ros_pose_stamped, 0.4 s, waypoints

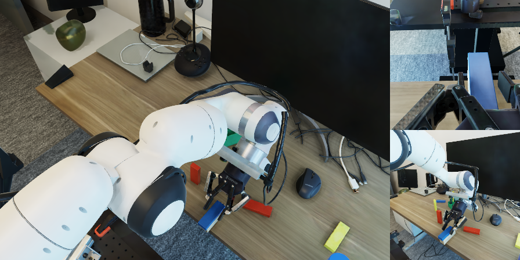R 518 -56 50, -83 -7 -55, -6 100 -3, 48. Camera 204 -279 887, 46 43 -78, 69 -73 0
pose: {position: {x: 0.5178, y: -0.0564, z: 0.0502}, orientation: {x: 0.019, y: -0.879, z: 0.027, w: 0.475}}
gripper: {position: 0.0475}

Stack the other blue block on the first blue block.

pose: {position: {x: 0.5184, y: -0.0560, z: 0.0579}, orientation: {x: 0.019, y: -0.880, z: 0.027, w: 0.475}}
gripper: {position: 0.0539}
